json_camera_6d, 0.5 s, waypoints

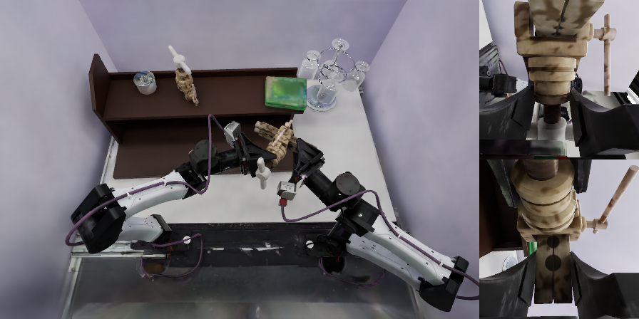R 168 -34 771, -64 -69 34, 6 -48 -88, 44. L 89 0 750, 96 -26 10, -6 -54 -84, 46. Camera 971, 2 -46 -89
{"right": {"position": [0.168, -0.034, 0.771], "rotation": [-0.766, 0.541, -0.347, 0.058, -0.479, -0.876], "gripper": 0.044}, "left": {"position": [0.089, 0.000, 0.750], "rotation": [-0.270, -0.800, 0.536, -0.063, -0.541, -0.839], "gripper": 0.046}}

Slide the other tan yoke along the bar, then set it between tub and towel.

{"right": {"position": [0.169, -0.036, 0.767], "rotation": [-0.766, 0.542, -0.346, 0.071, -0.463, -0.883], "gripper": 0.000}, "left": {"position": [0.034, -0.035, 0.769], "rotation": [-0.287, -0.805, 0.519, -0.054, -0.528, -0.848], "gripper": 0.000}}
